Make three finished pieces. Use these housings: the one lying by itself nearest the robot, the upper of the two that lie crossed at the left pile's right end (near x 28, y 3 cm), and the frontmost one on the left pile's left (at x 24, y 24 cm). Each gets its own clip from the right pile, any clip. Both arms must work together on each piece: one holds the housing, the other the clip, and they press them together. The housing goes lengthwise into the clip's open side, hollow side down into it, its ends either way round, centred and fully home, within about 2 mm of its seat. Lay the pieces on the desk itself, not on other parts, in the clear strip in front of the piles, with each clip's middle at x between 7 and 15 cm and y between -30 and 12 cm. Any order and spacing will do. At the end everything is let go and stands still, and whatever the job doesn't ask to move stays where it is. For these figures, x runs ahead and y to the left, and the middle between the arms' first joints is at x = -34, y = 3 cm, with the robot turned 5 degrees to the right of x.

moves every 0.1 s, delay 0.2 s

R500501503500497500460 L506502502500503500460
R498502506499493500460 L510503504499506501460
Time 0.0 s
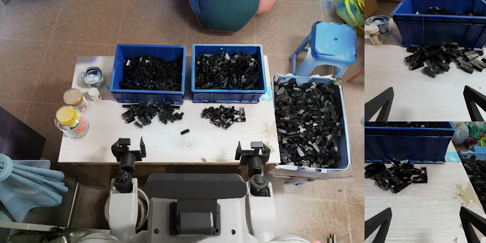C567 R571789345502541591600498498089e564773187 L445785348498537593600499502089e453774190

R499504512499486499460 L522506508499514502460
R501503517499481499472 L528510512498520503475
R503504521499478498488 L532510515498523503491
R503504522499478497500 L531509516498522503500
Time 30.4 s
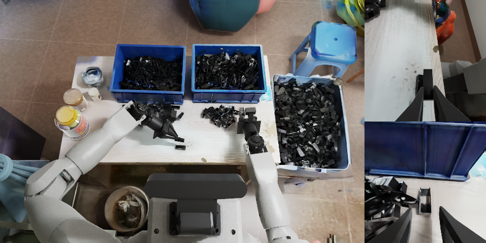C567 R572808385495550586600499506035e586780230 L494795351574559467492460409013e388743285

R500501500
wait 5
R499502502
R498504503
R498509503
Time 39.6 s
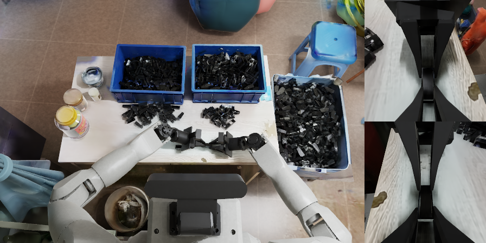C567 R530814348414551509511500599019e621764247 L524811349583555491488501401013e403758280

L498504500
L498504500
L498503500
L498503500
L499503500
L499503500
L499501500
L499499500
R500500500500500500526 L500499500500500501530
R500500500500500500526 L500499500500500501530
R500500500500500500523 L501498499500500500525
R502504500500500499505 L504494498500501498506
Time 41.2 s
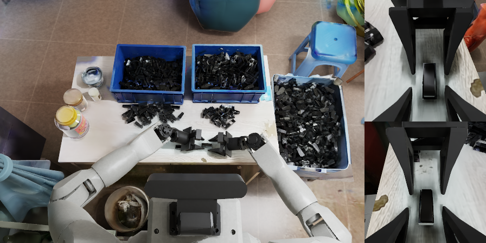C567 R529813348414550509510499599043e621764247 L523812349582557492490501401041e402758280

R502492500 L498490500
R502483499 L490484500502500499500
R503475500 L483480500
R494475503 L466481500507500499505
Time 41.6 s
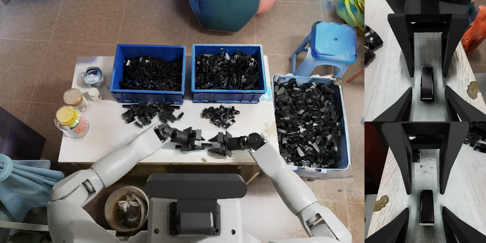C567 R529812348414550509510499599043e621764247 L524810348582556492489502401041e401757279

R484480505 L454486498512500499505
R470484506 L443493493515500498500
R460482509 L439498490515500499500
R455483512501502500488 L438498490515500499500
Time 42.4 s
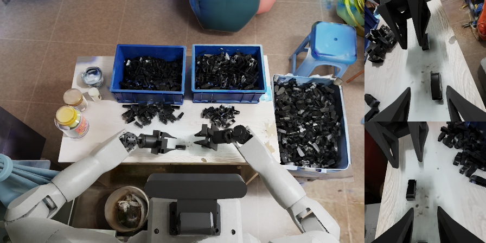C567 R510801353416553512514501599031e612768254 L489800347586549510490537408045e374742262

R439497516498513496500 L439499487515501499500
R439497518498513496500 L439496490515501499500
R440497519498514496500 L440495491515500498500
R439498519498514495500e430512508 L442496491515500499500
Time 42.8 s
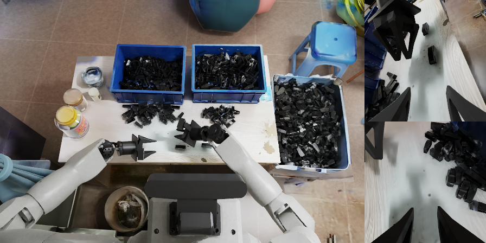C567 R489801360423559525532501595031e594775258 L468797343589541519491557419045e363730250

R437499518497514495500e424509507 L443500488513501500500
R433500520497516495500e417505507 L458500491509501500500
R428500521497517494500e410500507 L471500495506500500500e495489490
R430502519497516494500e413495506 L487499498503500500500
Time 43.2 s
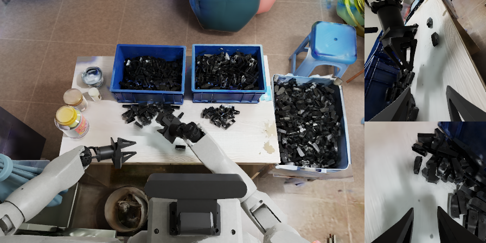C567 R471802367433565536548501588031e572779261 L447795340590533527493574433045e356719244

R433504518497515494500e416491506 L498500497
R448510513498511496500e437491505 L501503496
R462516507498507498500e458493504 L501501498
R479515501498503499500
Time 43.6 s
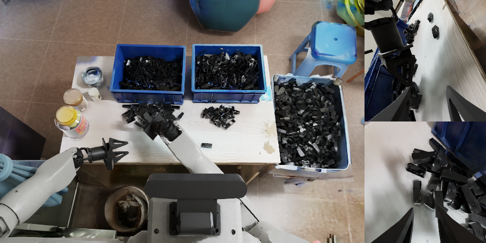C567 R454804373443569545562500579031e551778263 L440795340590532529493576436045e355716242

R497512501
R508508506
R505503503
R502500501
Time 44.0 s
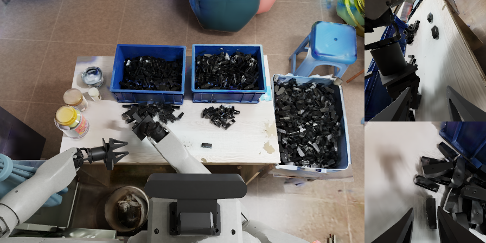C567 R445809374446571545565501576031e541777264 L440795340590532529493576436045e355716241

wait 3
R502501500501499500500
R504503498
R504506498500499500500
R502507499e510500505
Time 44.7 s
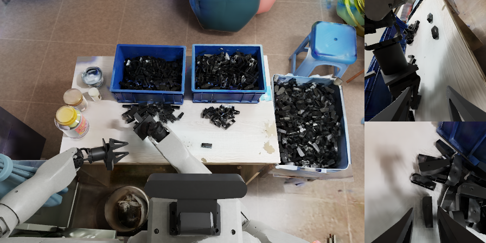C567 R446810374446571546565500576031e542777264 L441795340590532529493576436045e355716241

R500507499e510500507
R502506500
R504505504
R502508501
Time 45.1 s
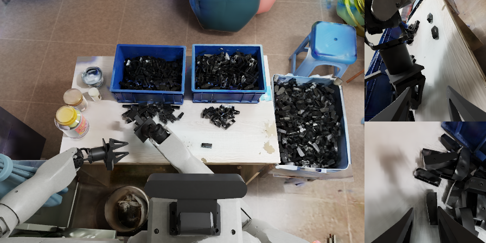C567 R446812373445570545564500577031e545777265 L441795340590532529493576436045e355716241

R500505500
R500504499e504499504
R501503500e504499504
R502503500
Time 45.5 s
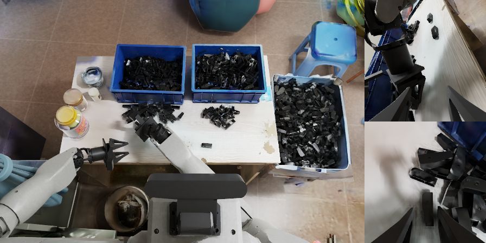C567 R446813373445570546565500576031e546777265 L441795340590532529493576436045e355716241

R502501502
hold
hold
hold
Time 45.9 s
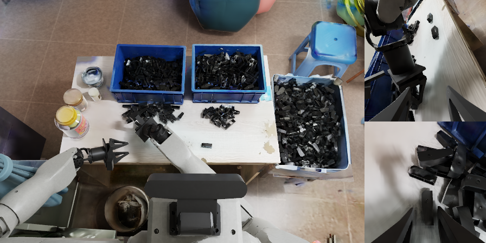C567 R447814373446570546564500576031e547777266 L441795340590532529493576436045e355716241

hold
R500500500500499500469
R500500499500499500469
R501500500500500500483
R500501500500500500489
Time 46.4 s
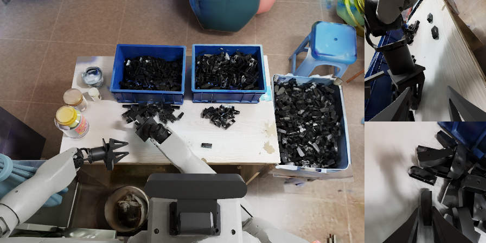C567 R447814374446570546564500577015e547777266 L441795340590532529493576436045e355716241

R500501499500500500489
R500500499500500500489
R500496499
R500492500
R501484500
R502478499499499501490
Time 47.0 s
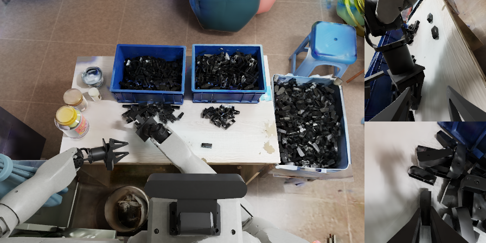C567 R447813373446571545564500577012e547777267 L441795340590532529493576436045e355716241

R510479496495495502490e521498513 L501500501
R518482495492493504490e532497518 L502500501
R533488496490491504490 L514501507500500499500
R541493495488489504490 L524502512
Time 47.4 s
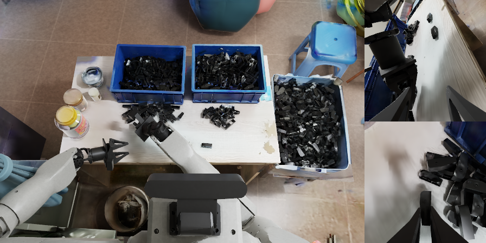C567 R447807370441571538560507580012e551776268 L441795340590532529493576436045e355717242

R541497490486487505490 L540501521501500497500
R541496492487488504490 L549500526501500496500
R539494491486488504490 L553500527501501496500
R538494489486488505490 L551501525501501496500
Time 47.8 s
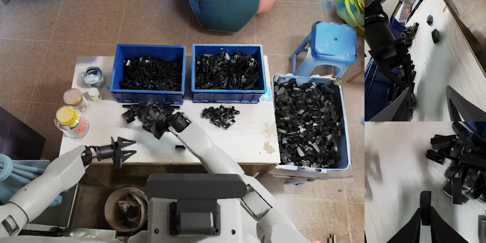C567 R460804365431571513544527586012e568774276 L451797343591532527493576435045e359725244

R539494491486488505490e545477526 L542502520
R540497491486488505490e544474526 L536503514
R542496495487488504490 L531504508
R540494499489490504490 L527505506
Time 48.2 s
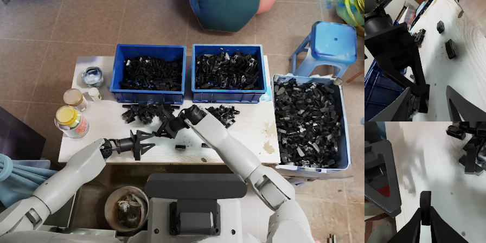C567 R472801357425563483524550583012e584767284 L471797351593527526496576436045e369739250

R527495499492493503490 L519502506
R517498499495495502490 L514501505
R506499498497497501490e507491508 L505501503
Re505494505 L500501503
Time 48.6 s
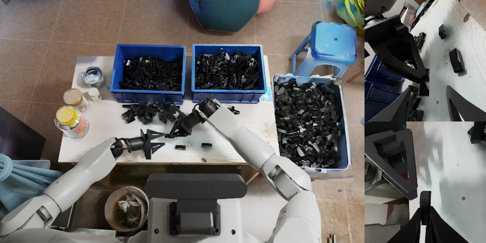C567 R486800356425556465510562577012e595760291 L480799352593527526496576436045e374745253

R501499502 L498501503
R501497505 L498500503
R501499503 L498500502
L497500502
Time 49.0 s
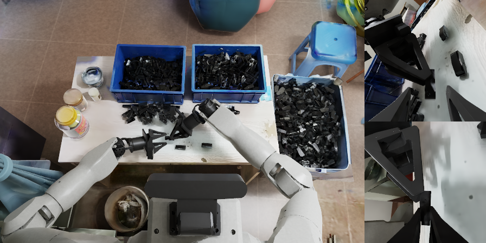C567 R486800354425554461508565576012e596758292 L482799352593527526496576436045e375745253

L498500502
hold
hold
hold
hold
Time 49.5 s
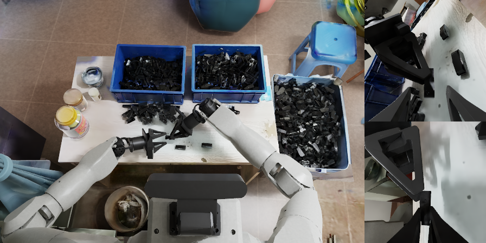C567 R486800354425554462508564576012e596758293 L481799352593527527496577436045e375745253

L500501500500500500483
L502501499500500500483
L502500499500500500462
L502499499500500500473
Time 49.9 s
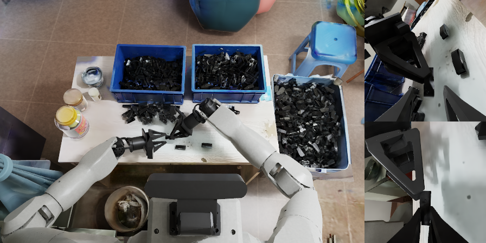C567 R486800354425554462508564576012e596758293 L481799353592527527496577436032e374745253

L502500499500500499487
L501500499500500499488
L502500499500500500488
L502500499500500500488
R500500500500500500525
R500500500500500500525
R500500500500500500521
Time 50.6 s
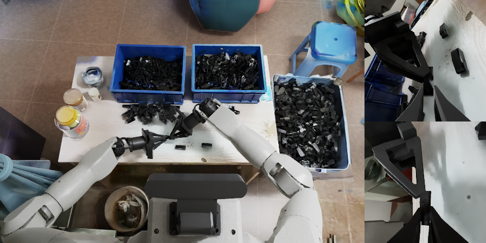C567 R486800354425554462508564576014e596758293 L481799353592528527496577436013e374745253

hold
hold
hold
hold
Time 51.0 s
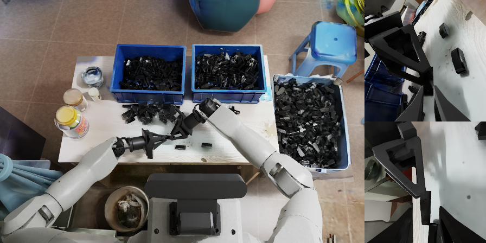C567 R486800354425554462508564576035e597758293 L481799353592528527496577436013e374745253

R503497502
R507495504
R516491508502499500500e516485510
R522487510503497500500e521479513
R532490515507493497478
R536493517511489496478
R537498514513486494488 L502499501498500500490
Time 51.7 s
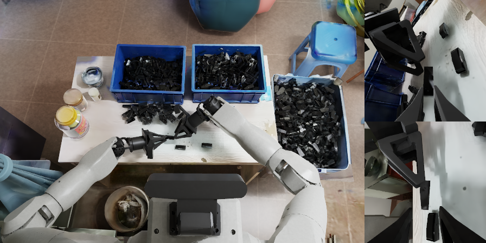C567 R492798356427555461506563578030e602753296 L481799353592528527496577436013e374745253

R538501513514485494500 L503499500496500501490
R539501513515484494500 L510499500489499502490
R540501514515484494500 L516495502485499503490
R539500513514484494500 L522491504483499503490
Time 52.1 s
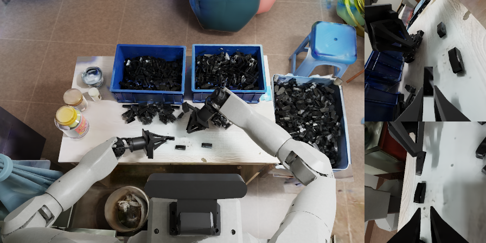C567 R507798360439568458492547588012e609743302 L481801352591531526494573432013e375745254

R538500512514484495500 L524490505482498503490
R537501511514484495500 L524491505480498504490
R537501510514484494500 L525492503480499504490
R538502510513484494500 L525491504481499504490
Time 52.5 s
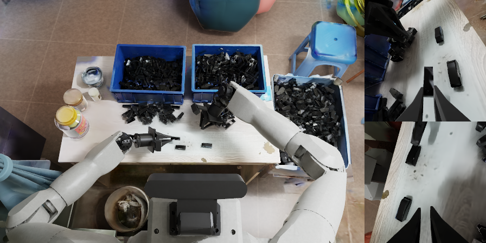C567 R522799365455580461475530592012e615735305 L488800352588543518492551415013e377746259

R537501510513484494500 L525490504481499503490
R538501511514484494500 L525492504480499503490
R537501510514483495500 L525493504480498504490
R537501510514484495500 L523494505480498505490
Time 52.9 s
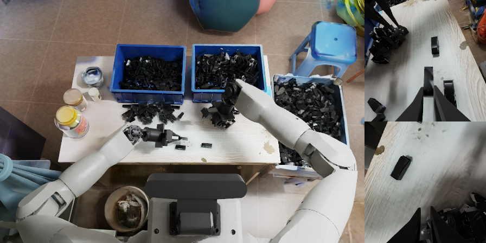C567 R537801369470590469456516588012e621729304 L497798352585553505491524403013e383749267

R538502510514484494500 L524492504480499504490
R532505508512487495500 L524492505480498504490e527510523
R526507507509489496500 L524493505480498504490e528510522
R514513502505493498500 L525493504480498503490
